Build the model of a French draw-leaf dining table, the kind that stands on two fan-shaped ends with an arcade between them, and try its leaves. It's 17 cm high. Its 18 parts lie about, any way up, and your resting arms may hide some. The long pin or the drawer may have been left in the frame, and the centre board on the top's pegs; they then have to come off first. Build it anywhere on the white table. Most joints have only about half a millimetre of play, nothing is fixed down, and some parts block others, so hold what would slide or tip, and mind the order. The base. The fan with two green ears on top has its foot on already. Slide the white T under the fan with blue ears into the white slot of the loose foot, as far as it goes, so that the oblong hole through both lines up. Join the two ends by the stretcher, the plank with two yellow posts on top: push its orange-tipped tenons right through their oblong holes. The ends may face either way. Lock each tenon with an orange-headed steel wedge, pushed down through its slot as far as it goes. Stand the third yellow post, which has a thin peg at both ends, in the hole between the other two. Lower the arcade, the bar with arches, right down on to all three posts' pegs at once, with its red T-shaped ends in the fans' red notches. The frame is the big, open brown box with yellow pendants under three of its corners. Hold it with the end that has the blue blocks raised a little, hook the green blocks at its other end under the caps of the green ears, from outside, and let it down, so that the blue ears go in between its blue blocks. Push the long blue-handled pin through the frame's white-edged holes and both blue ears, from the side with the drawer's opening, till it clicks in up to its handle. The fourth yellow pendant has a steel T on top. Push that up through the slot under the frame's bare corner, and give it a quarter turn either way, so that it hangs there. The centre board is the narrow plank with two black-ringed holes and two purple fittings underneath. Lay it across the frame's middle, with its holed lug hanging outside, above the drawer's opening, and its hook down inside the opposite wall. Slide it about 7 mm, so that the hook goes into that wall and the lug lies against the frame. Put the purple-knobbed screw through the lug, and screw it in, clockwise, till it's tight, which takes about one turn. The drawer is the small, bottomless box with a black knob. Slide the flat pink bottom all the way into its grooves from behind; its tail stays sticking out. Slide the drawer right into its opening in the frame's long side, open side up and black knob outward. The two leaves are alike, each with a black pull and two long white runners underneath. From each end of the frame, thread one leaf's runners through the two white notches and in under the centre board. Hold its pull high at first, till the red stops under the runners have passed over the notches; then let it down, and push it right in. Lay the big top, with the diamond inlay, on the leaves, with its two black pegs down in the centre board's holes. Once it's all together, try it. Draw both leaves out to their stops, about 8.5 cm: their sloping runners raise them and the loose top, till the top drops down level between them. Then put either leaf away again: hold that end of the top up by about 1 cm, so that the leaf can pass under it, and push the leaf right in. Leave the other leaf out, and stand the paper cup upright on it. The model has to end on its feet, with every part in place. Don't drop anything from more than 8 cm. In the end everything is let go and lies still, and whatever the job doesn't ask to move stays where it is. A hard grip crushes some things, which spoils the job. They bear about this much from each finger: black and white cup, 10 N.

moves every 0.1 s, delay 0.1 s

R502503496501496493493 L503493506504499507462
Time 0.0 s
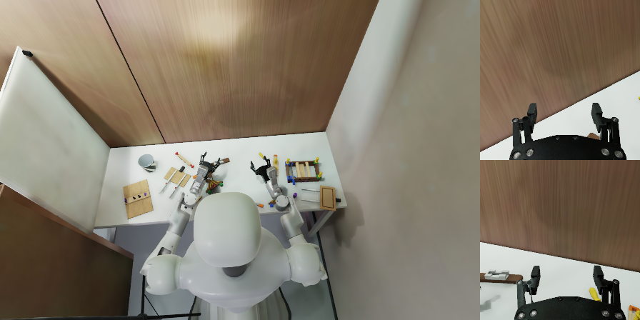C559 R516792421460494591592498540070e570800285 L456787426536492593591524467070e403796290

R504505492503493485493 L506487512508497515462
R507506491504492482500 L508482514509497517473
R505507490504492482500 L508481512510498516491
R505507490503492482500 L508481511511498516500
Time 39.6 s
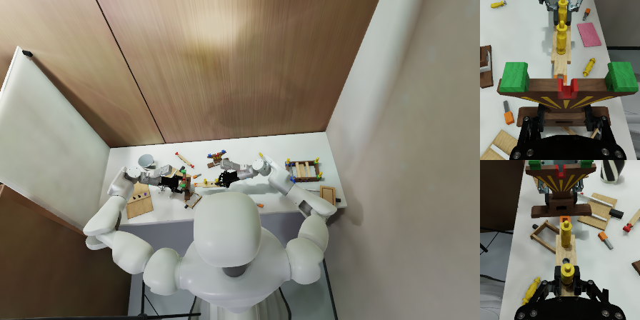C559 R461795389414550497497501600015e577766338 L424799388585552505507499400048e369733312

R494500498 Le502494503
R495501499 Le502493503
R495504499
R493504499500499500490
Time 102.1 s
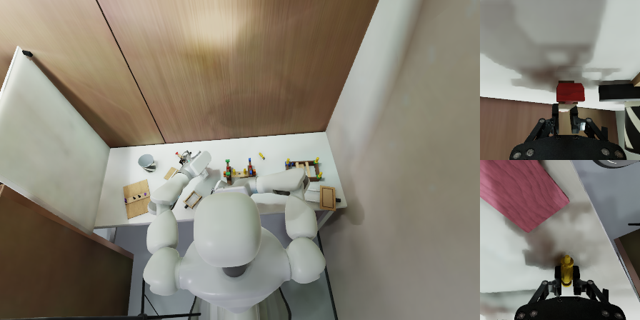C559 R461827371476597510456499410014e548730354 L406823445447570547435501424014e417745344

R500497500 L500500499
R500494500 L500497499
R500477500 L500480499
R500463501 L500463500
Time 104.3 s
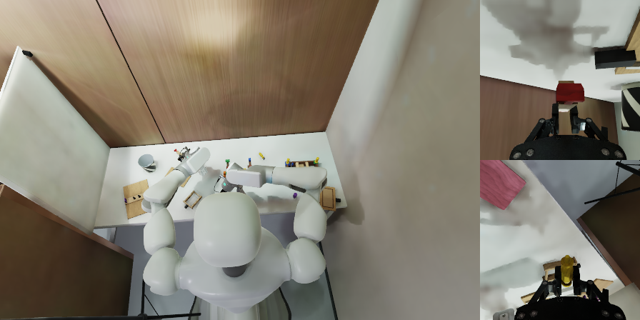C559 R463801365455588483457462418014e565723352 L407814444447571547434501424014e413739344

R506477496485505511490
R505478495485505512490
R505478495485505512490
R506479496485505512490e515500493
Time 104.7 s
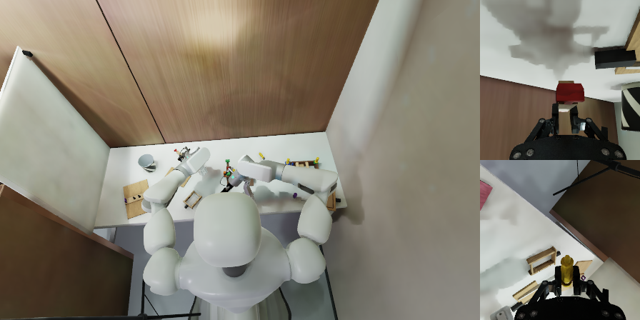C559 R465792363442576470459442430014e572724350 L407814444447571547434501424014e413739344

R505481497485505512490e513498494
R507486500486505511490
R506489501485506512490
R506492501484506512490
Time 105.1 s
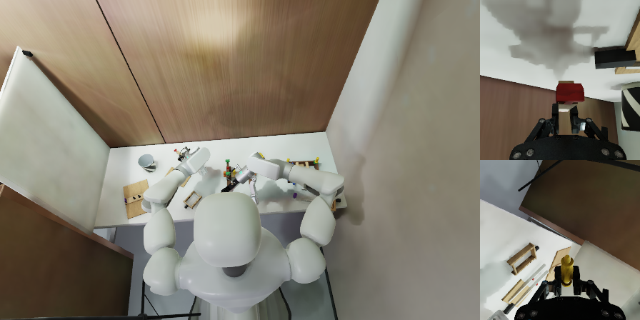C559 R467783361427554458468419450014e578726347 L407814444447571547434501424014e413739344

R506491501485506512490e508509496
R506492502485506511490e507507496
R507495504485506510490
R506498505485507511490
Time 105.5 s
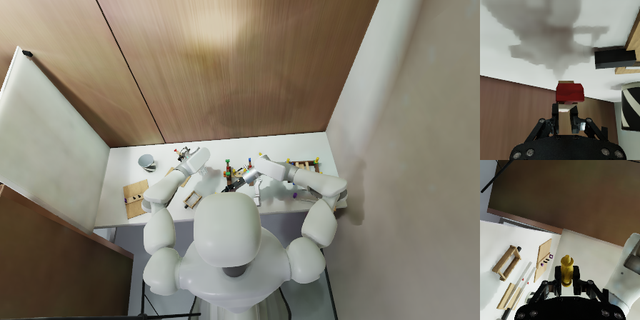C559 R469778362416531455480406472014e582731346 L407814444447571547434501424014e413739344

R506500505485507511490
R505500505485507511490
R505500506485507511490e502512497
R506500506485508511490e502511497
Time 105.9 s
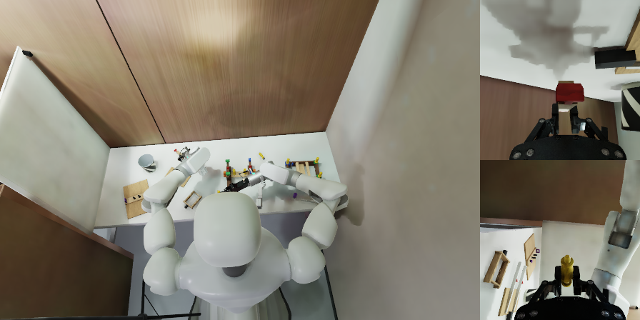C559 R471777364409507459494400495014e584738344 L407814444447571547434501424014e413739344

R506502505485508510490
R506502505484508510490
R506501506485509510490
R507501506485509510490
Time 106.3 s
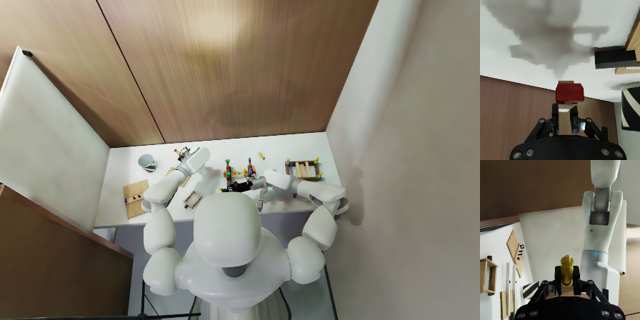C559 R473776366406488468508401515014e585743343 L407814444447571547434501424014e413739344

R507501504485508510490
R504503502491505506490
R503502502491505505490
R505499505488508508490e504506495
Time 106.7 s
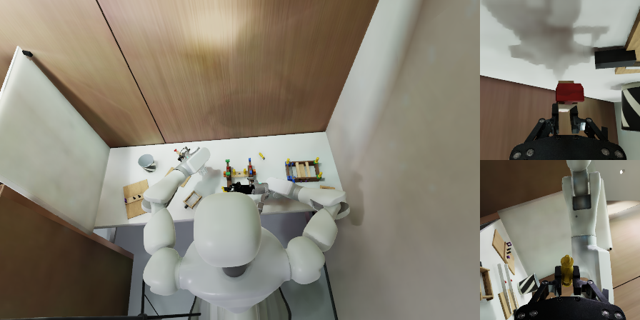C559 R475775369406471484523408532014e587749340 L407814444447571547434501424014e413739344

R504502502491506505490
R502503499496502501490
hold
hold
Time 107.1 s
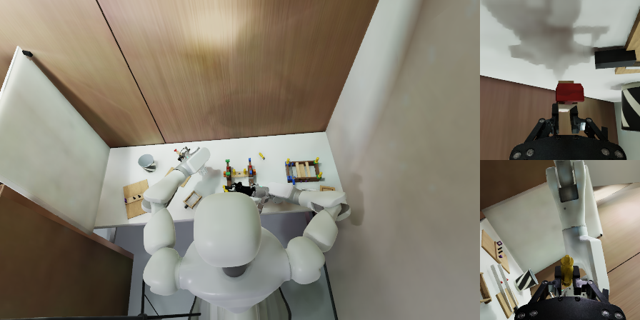C559 R476775370407464493530413539014e588750339 L407814444447571547434501424014e413739344

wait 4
R502500502494504504490
R504499505488508508490
R506500505485509509490
R506499505485510508490
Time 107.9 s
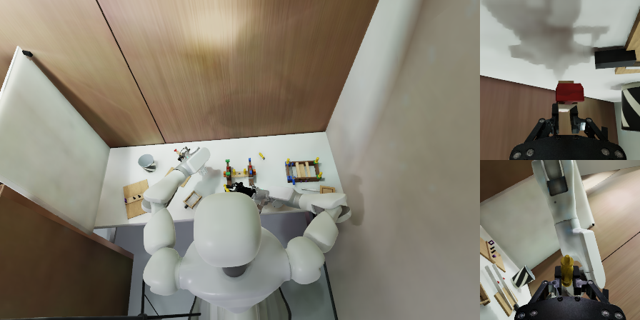C559 R477775372409458505539421546014e589752337 L407814444447571547434501424014e413739344

R506499505486510508490
R506498504486510508490
R506499505485510508490
R506498505485510508490e506514487
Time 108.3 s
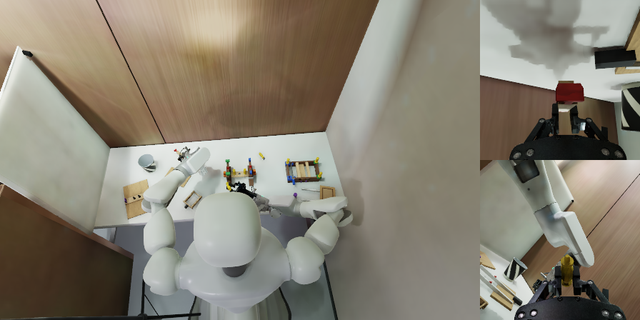C559 R479774375417452528555437554014e592756334 L407814444447571547434501424014e413739344

R506499505486511507490e506514486
R506498506485512507490
R506497506485512507490
R506497505486511507490
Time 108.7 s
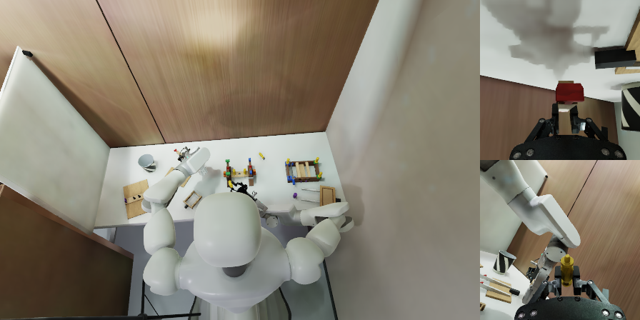C559 R482774378428454552569455556014e594760330 L407814444447571547434501424014e413739344

R506500506486511506490
R506503508485511506490e500516489
R505505509485511506490e498519488
R506508510485512505490
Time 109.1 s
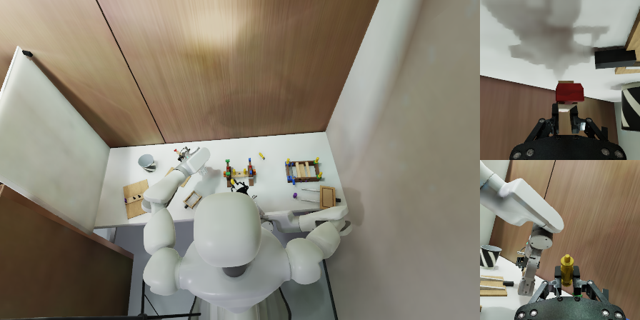C559 R484775381442463573581472551014e594764327 L407814444447571547434501424014e413739344

R505509511486512505490
R504509512486512505490
R505516515485512503490e490522490
R505520517485511503490e488526487
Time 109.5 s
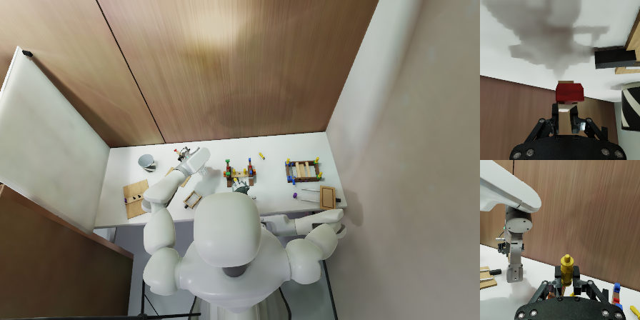C559 R487781387458479588591486539014e590770326 L407814444447571547434501424014e413739344

R507525518484512504490
R506523520485513503490
R504524520486511502490
R504526521487510501490e481523489
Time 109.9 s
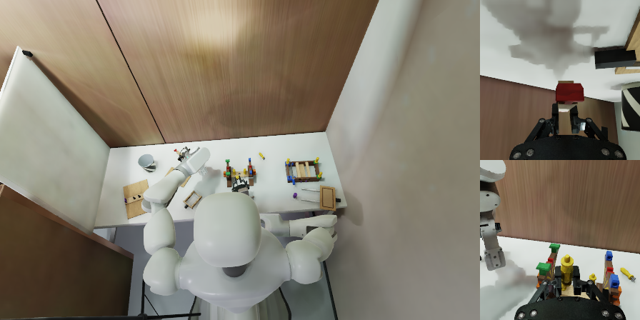C559 R489791395475500597597496525014e585778323 L407814444447571547434501424014e413739344

R504519515491508500490e485523484
R505522514490508501490
R505525518489509501490
R505519516491508501490e482515493
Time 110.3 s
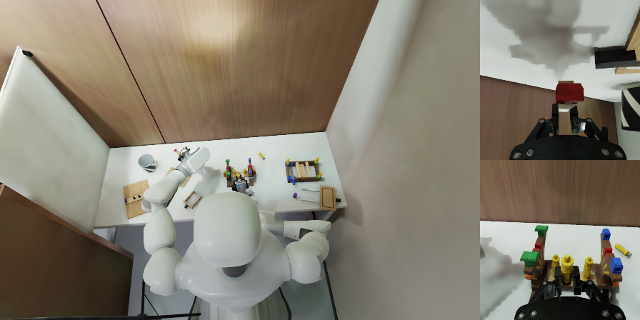C559 R491802402486516598599498514014e578785320 L407814444447571547434501424014e413739344

R502514516494505500490e484514491
R502513517496504501490
R502509517497503501490
R501505511
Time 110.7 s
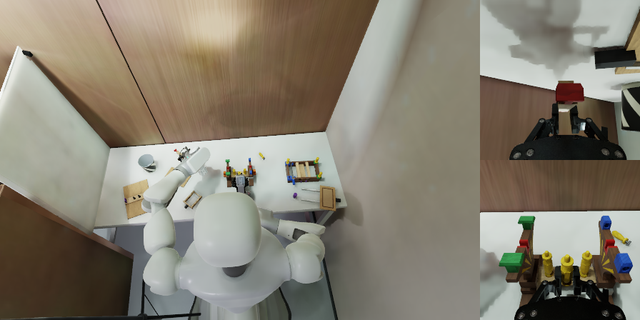C559 R492808408493525597600499507014e572789318 L407814444447571547434501424014e413739344

R500501511e492507493
R500501511e490509492
R501502508
R501501508
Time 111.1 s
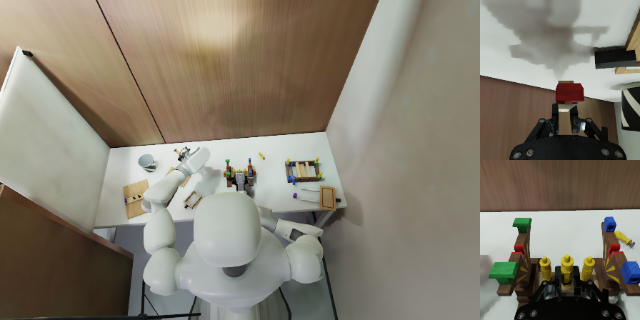C559 R492810412494526596600500507014e569791317 L407814444447571547434501424014e413739344

R499500508
R500499509
R500499509e492505496
R500499507e492506494
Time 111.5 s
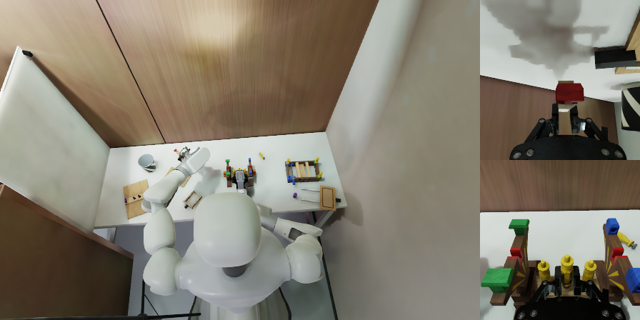C559 R491811415494526596600500507014e568791317 L407814444447571547434501424014e413739344

hold
hold
hold
hold
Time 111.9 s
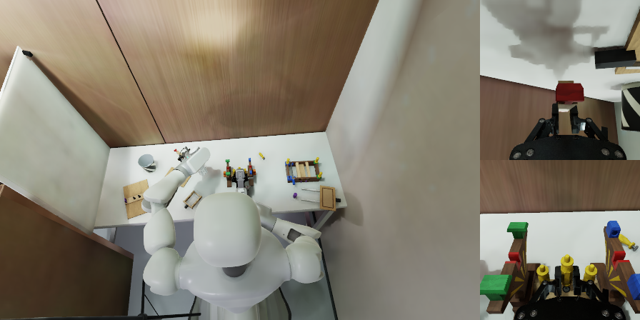C559 R491811416494526596600500506014e567792316 L407814444447571547434501424014e413739344

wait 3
R500502499499500500490
R500503498
R500504498
R499504499
R499505499
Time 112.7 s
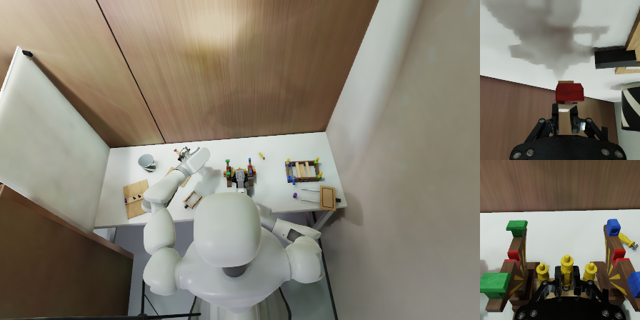C559 R492811416494526596600500506014e567792316 L407814444447571547434501424014e413739344

R499505499e496505494
R500505499e496505493
R501506500
R500503500
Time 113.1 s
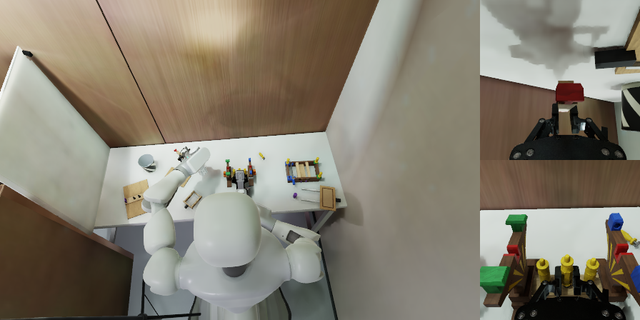C559 R491814416494526596600500506014e566794314 L407814444447571547434501424014e413739344

hold
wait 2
R500501500
R500502500
R500503500499500500490
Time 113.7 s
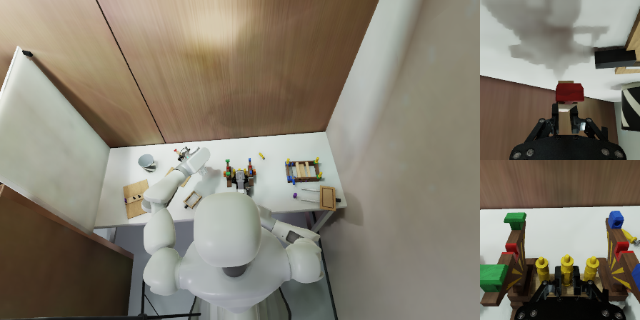C559 R491814416494526596600500506014e565794314 L407814444447571547434501424014e413739344

R500504500
R500503501
hold
hold
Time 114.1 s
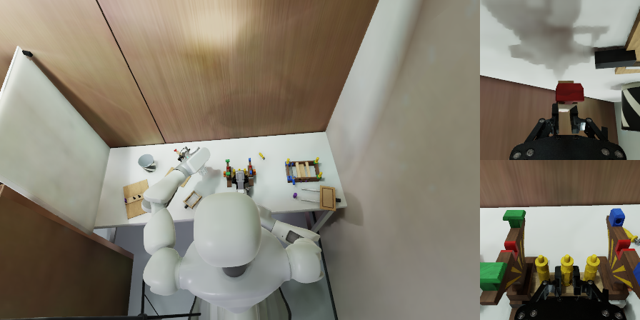C559 R491815416494527596600500506014e565794314 L407814444447571547434501424014e413739344

hold
R500501500
R500500500
R500500500500500500514
R500500500500500500512
R500500500500500500509
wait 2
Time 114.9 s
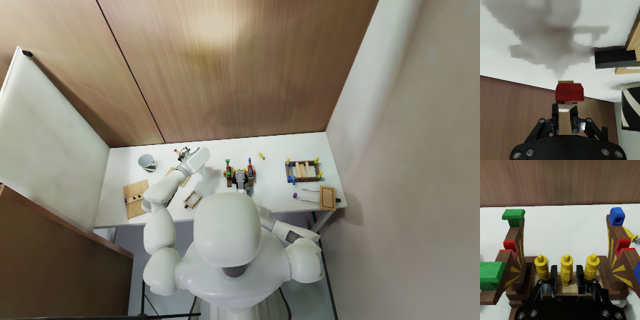C559 R491815416494527596600500506024e565794313 L407814444447571547434501424014e413739344

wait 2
R500498498
R500498496
R501498491
R502498487
R502498488e500505488
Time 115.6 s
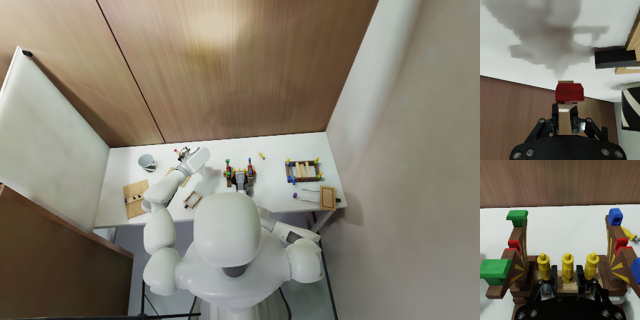C559 R491814414494527596600500506024e566794313 L407814444447571547434501424014e413739344

R502499491e498506488
R501500492
R500499492
R501498493
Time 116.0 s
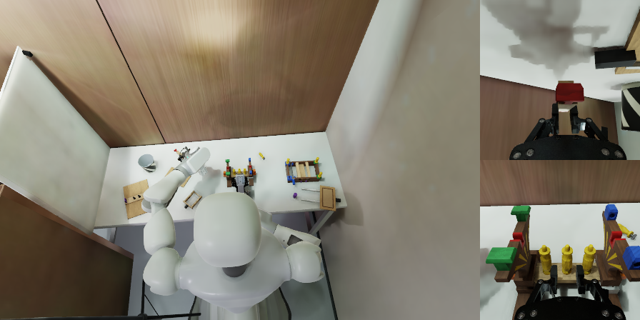C559 R491813410494527596600500506024e566796309 L407814444447571547434501424014e413739344

R502499493
R502500494e497504491
R501501497e496504492
hold
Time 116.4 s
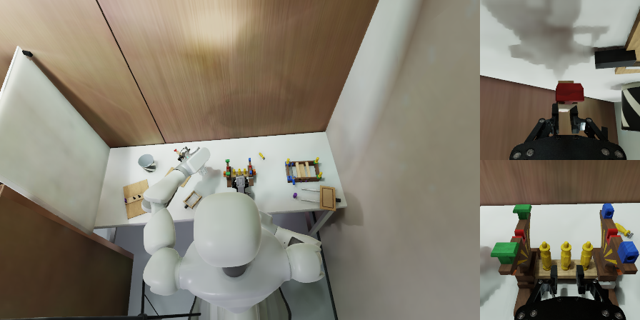C559 R492813408494527596600500506024e567796307 L407814444447571547434501424014e413739344

hold
hold
hold
R507497491500496493489 L510490497500508500490
R513493482500491487489 L521479494500517500490
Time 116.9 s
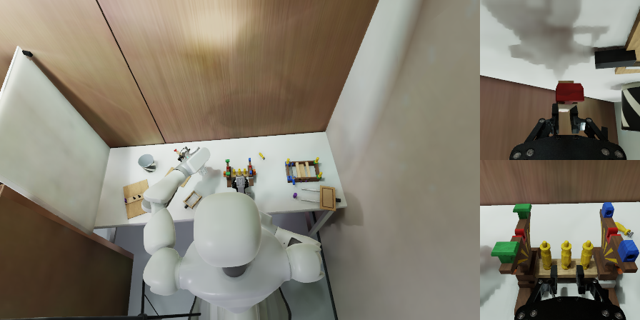C559 R492812407493527596600498507023e567796306 L407814444448571548433501426014e412738344

R510494486500493491493 L515483496500512500490
R510494486500492491500 L516484495500512500490
R513493481500489487500 L522481493500517500490
R518492480501488484500e537481492 L525477492500520500490
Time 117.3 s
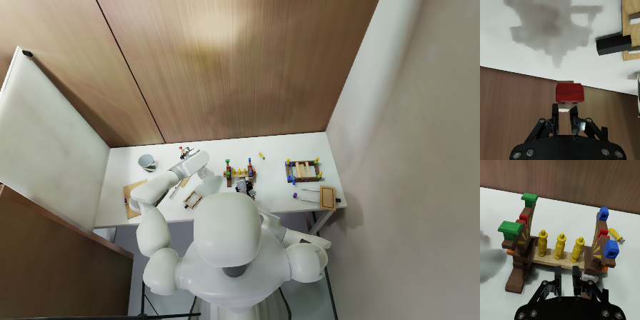C559 R496810401487528595597485518014e577793305 L414808443457571556421501438014e404732342

R516491481501488484500e535479493 L526478491500520500490
R517493484500489485500 L526482491500520500490
R516493486500488485500 L525484491500520500490
R516493490501488484500 L525489491500520500490
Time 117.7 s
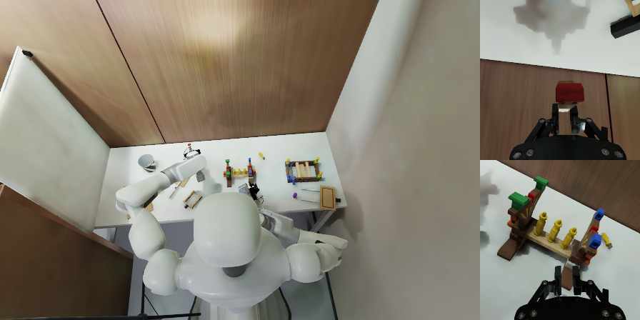C559 R503807394477532592587463534014e592785303 L425799440475570566407501464014e395724337

R516494492501488484500 L525491491500520500490
R516495495501488485500 L525493490500519500490
R517495497501488484500 L525493491500519500490
R518496499501489484500 L525494491500520500490
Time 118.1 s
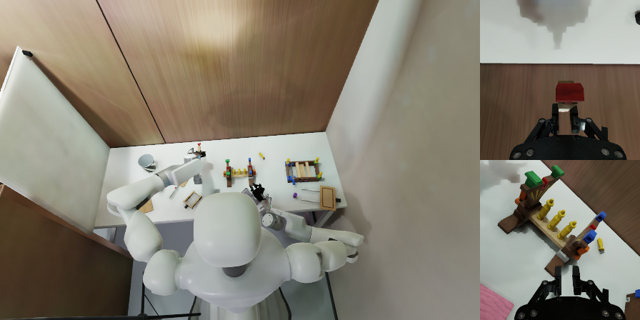C559 R509806390468537587569445548014e603772304 L436795437495570571400501492014e390720333

R517497502501489484500 L524494490500519501490
R517498503501488484500 L524494490500519501490
R517497503501488485500 L526494490500520500490
R518497503501489484500 L524494491499519500490
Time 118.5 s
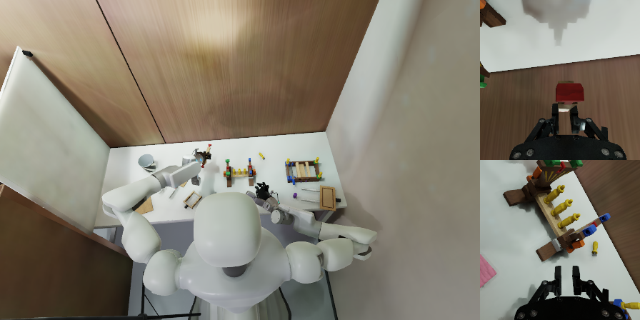C559 R515805390462544582544431558014e611759304 L447792433516570569402500522014e387717331

R517497503501489484500 L524495491499519500490
R517497503501489485500 L523494492500519500490
R518498503501489485500 L524494491500519501490
R519499503501489484500 L525494491500519501490
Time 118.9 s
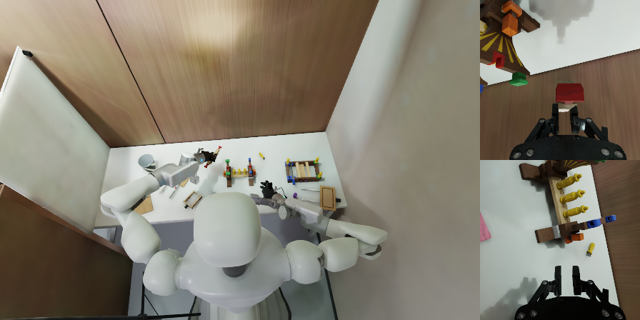C559 R522805390459553574514423562014e615749302 L459789429538570560415501552014e388715330

R518498504501489484500 L525494492500519500490
R518498504500489484500 L524495492500519500490
R518498504501489485500 L524495492501519501490
R518497504501489485500 L525497492501519501490
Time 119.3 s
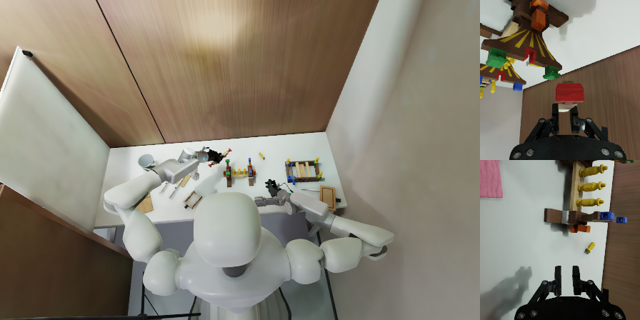C559 R527805391460561568488423562014e616744301 L469787426552570548431501572014e391714332

R518498503500489484500 L525500492500519500490
R518497504501488485500 L525504492500519500490
R518497505501488485500 L525508491500519501490
R519498505501489484500 L525511490499519501490
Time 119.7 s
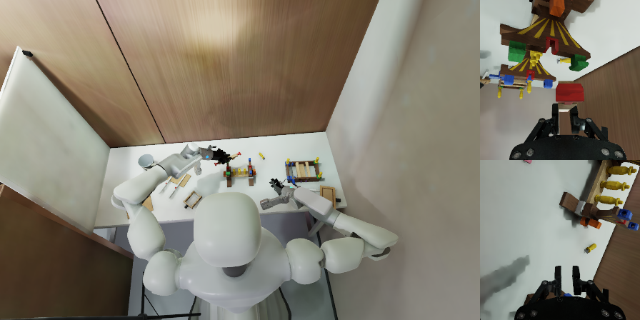C559 R534805391462569561460428556014e617742299 L479786422564570532455500589014e397713336

R517497504501489485500 L525513491499519500490
R516497505501489485500 L524516491500519500490
R517497506501489485500 L524518491500519501490
R516498508501489485500 L517523494500512501490
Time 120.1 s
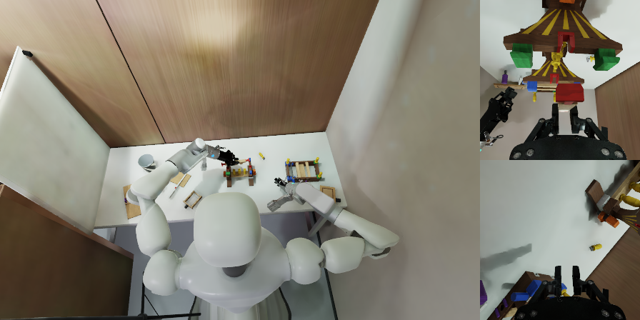C559 R542805393470577556432442545014e617741300 L491791418570570510486500599014e409718342

R516500510501489485500 L510528498500506500490
R515501514501488485500 L503520498
R515502517501488485500 L502508498
R515503519501489485500
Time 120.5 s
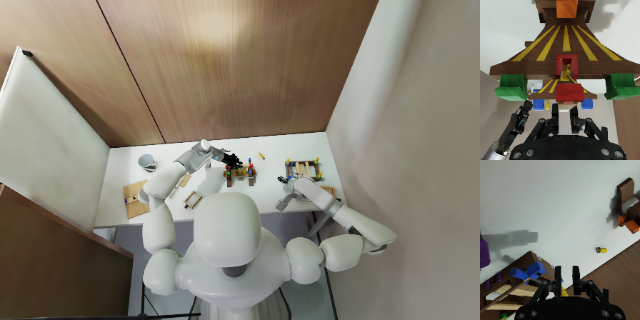C559 R548806397479583552414459530014e616742304 L495798417571570504494500600015e416724345

R515504520501489485500
R515505522500489485500
R514506521500490486500
R508503514500493492500
